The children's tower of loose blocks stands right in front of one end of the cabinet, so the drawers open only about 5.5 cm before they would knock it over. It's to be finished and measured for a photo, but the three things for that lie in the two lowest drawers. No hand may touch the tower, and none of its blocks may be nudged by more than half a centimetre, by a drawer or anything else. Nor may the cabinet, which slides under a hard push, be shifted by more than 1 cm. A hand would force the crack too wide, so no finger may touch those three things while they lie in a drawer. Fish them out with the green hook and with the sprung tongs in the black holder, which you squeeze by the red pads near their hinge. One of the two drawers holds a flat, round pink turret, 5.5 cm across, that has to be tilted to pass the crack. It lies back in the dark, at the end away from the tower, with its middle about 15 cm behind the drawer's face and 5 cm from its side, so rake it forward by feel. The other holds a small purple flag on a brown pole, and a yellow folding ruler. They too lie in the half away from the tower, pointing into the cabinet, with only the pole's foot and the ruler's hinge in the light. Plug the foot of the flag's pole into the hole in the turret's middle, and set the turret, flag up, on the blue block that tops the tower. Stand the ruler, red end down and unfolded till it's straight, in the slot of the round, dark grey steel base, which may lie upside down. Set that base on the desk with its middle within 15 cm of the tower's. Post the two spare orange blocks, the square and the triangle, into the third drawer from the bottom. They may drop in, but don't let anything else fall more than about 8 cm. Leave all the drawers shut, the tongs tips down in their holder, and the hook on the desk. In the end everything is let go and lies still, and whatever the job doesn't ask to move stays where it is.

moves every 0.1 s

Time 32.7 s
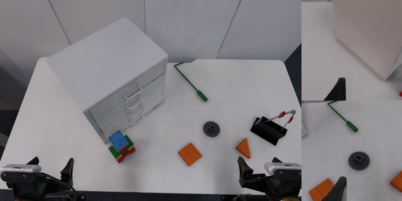C561 R580653287499555584600506497099 L430651287504551586600499496099

R490501508498497507460
R480502515496493514460
R471503521494492520460
R466503523492492522471
R463503524491493522484
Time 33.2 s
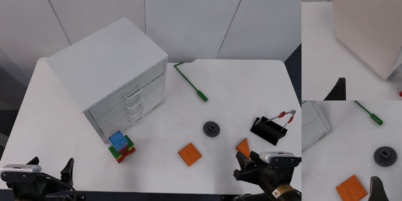C561 R571655293480559578597525506038 L430651287504551586600499496099

R461503525490494522500
R473502518493497515500
R473502518493498513500
R469503520492499514500
R468503521492500513500
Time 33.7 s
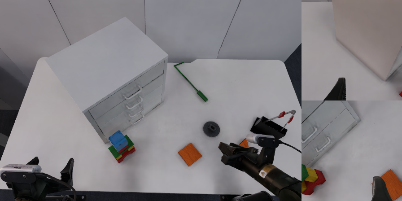C561 R558657300461563567588547507036 L430651287504551586600499496099

R466502522493503513500
R466502525493505512500
R468500525495505511500
R466498526496504511500
R463497526496503512500
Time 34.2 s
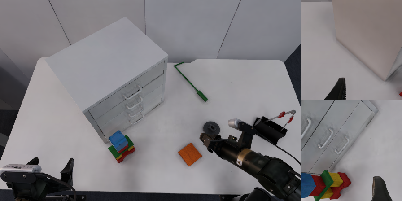C561 R544659308454564561579561496036 L430651287504551586600499496099

R465496524497504512500
R464497524497504512500
R462498525496504513500
R465498524497504512500
R464497524498504512500
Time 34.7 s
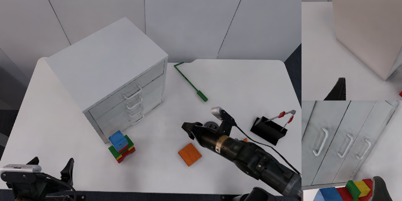C561 R530661317448562559569571486036 L430651287504551586600499496099

R462498524497504514500
R464497523497504513500
R462499523497503513500
R461497524497503514500
R463498522498503514500
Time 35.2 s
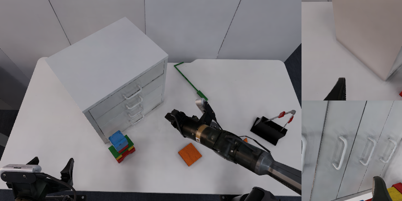C561 R516663326442557558554580475036 L430651287504551586600499496099

R463498522498502514500
R464498522498503514500
R466498522498504514500
R476497516499503510500
R480497514500501508500
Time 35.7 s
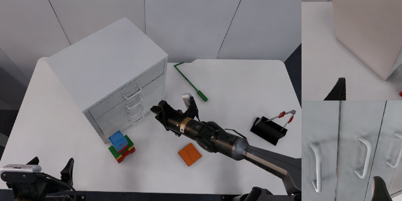C561 R504664333436550558539586468036 L430651287504551586600499496099

R482497513500501508500
R482496512500501508500
R484496510500500506500
R486496509501500505500
R488496508501499505500
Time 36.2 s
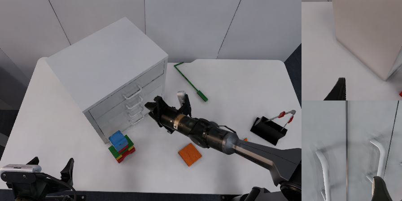C561 R498664337433547558532588466036 L430651287504551586600499496099

R489497507501499504500
R489497507501500504500
R489497507501500504500
R492496506501500504500
R494496505501500503500
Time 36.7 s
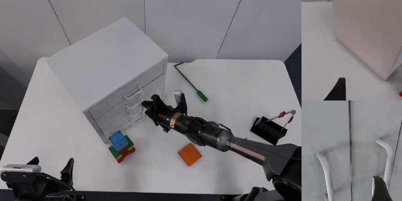C561 R495665338431544557528589464036 L430651287504551586600499496099

R496496504
R497496503
R497496503
R497497503
R497497503
R497497503
R497496503
R497496502
R498497502
R499498502
R499498502
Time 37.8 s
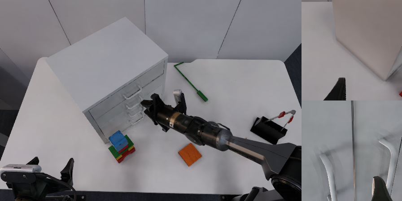C561 R495664339431544558527590464036 L430651287504551586600499496099

R499498502
R498498501
R499498501
R499498502
R499498502
R499498502
R499498502
R499498502
R499498502
R499498502
R499498502
R499498501
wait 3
R492505507
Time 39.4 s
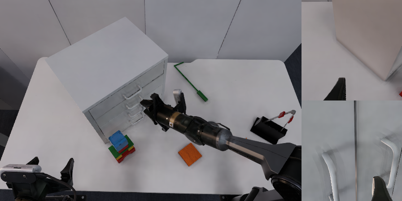C561 R494664339430543558527590465036 L430651287504551586600499496099

R484511512
R479515516
R477515516
R484509511
R492504505
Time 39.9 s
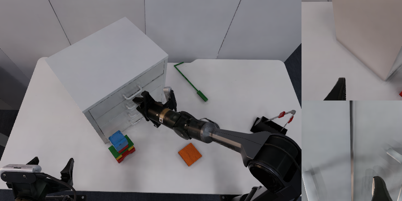C561 R487669345431543557528590466036 L430651287504551586600499496099

R498500501500500501464
R499499499500500501464
R500499499500501501480
R499498500500501501494
R499498500501500501494
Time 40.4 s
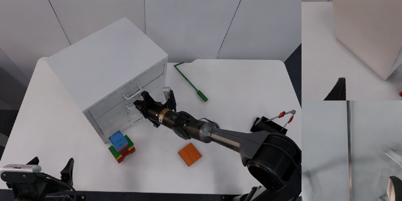C561 R487670345431543557528590466006 L430651287504551586600499496099

R499498500500500501494
R505498492
R511499484
R516500478
R519500474
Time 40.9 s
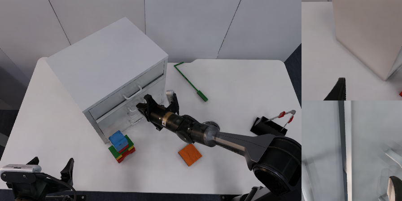C561 R490670341430543558527590466006 L430651287504551586600499496099

R519500474
R519500474
R513500481
R507500489
R502499494
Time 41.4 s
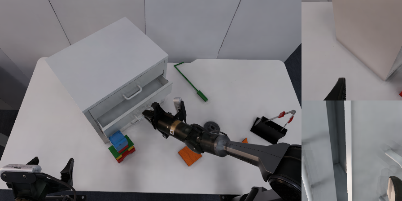C561 R495670334430543558527590466006 L430651287504551586600499496099

R501499496
R501499496500500500530
R501499496500500500530
R501499496500500500521
R502499497
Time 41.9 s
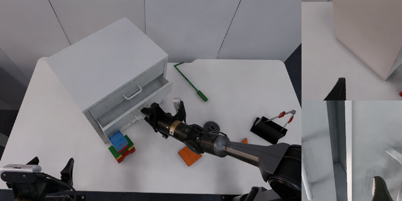C561 R495670334430543557528590467035 L430651287504551586600499496099

R502499497
R503500497
R503499497
R508496493
R512493489
R514493488
R513495489
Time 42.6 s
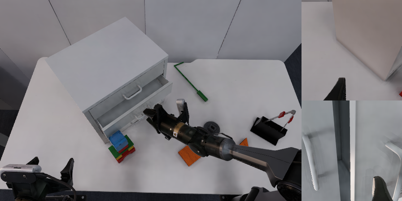C561 R497667332430541558527591468035 L430651287504551586600499496099

R512497490
R511499491
R511500491
R510500491497501499500
R510500491497501499500
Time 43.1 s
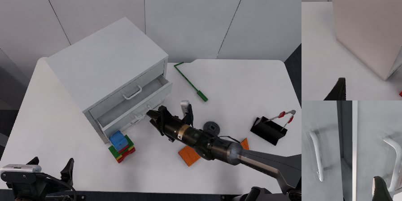C561 R500665329430541558527591468035 L430651287504551586600499496099

R509501493
R507503494
R505504496
R504504497
R504503497
R504503497
R504504497
R504503497
R504503497
R504503497
R504503497
R504503497
R503503497
R503503497
R504503497
R504503497
R504503497
R504504497
R504504497
R504503497
R503503497
R503503497
R504503497
R504503497
R503503497
R504503497
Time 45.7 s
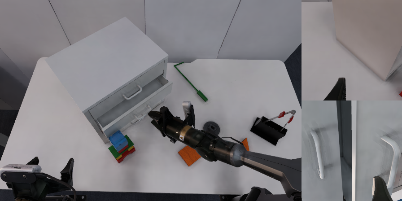C561 R501665328430541558527591468035 L430651287504551586600499496099

R509509495500499493540
R514514493503497486540
R518518492505495481540
R520519491505494479529
R521519490505492478516
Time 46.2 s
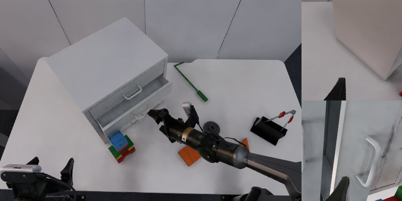C561 R505669326435550557546586477096 L430651287504551586600499496099

R521519490505492478500
R522520491504491478500
R522520491503491478500
R522520491502490479500
R521519490502490479500
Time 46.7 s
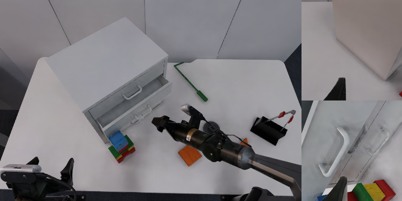C561 R512675324442563552570571492098 L430651287504551586600499496099

R521519490501489480500
R522519489502488480500
R522519489502487480500
R522518490502487481500
R523518490502486482500
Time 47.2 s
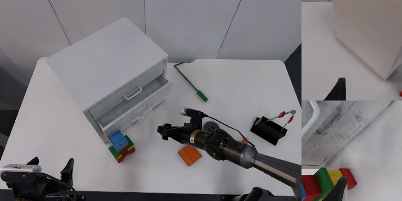C561 R519681321451574545586550510098 L430651287504551586600499496099

R523518490502485483500
R522518489502485484500
R521518489502485485500
R522518489503485486500
R522518489503486487500
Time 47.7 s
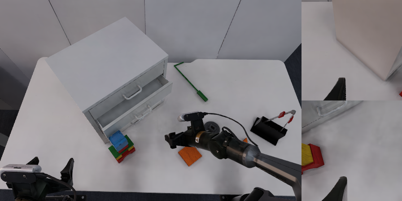C561 R527688319458581540589530533098 L430651287504551586600499496099

R521519488504486488500
R521519488505487489500
R522521487506488489500
R522523488507490490500
R522527485505493490500
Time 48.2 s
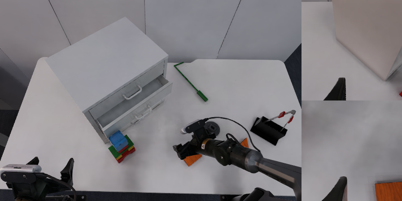C561 R535696314463584539585513551098 L430651287504551586600499496099

R521529483503494490500
R519528483501496491500
R516525484499498491500
R514521486499499492500
R512518487498501493500
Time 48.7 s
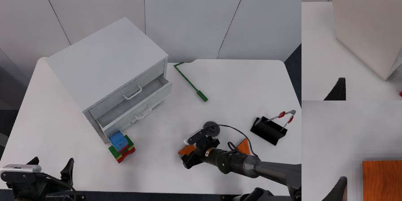C561 R541705309469587539582504557098 L430651287504551586600499496099

R510515488498501494500
R509513489497501496500
R508511489497500497500
R507511489497500497500
R507511489497500497500
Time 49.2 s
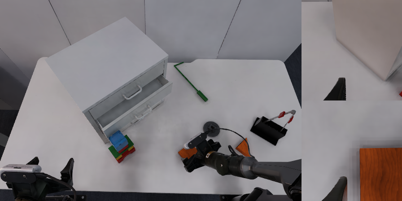C561 R544709306473589538582500557098 L430651287504551586600499496099

R507511489498500497500
R506509490498501498500
R504507492
R503505494
R503504494
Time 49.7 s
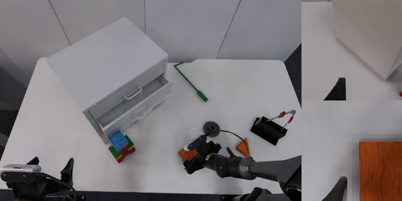C561 R544711305475589538582499557098 L430651287504551586600499496099

R503504494
R503504494
R503504494
R503504494
R503504494
R503504494
R503504494
R503504494
R504503494
R504503494
R503504493
R503504493
R504504494
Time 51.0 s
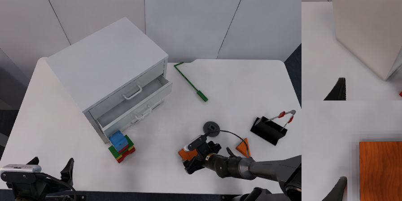C561 R544711305475589538582499557098 L430651287504551586600499496099

R503503494
R503503494
R503503494
R504503494
R503503494
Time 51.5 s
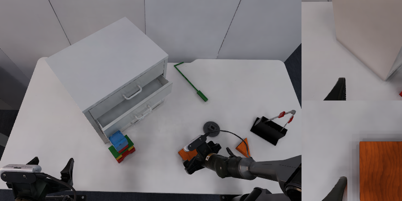C561 R544711305475589538582498558098 L430651287504551586600499496099

R503503494
R503503494
R503503494
R503503494
R502514496
R502525498
R500531500498502501500
R499532501
R501521500
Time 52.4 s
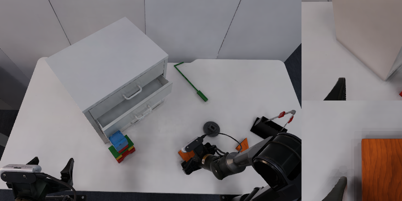C561 R544720306475589537582499558098 L430651287504551586600499496099

R503510498
R504504497498502500465
R505503496498502499465
R505503495498502499480
R505503495498501499491
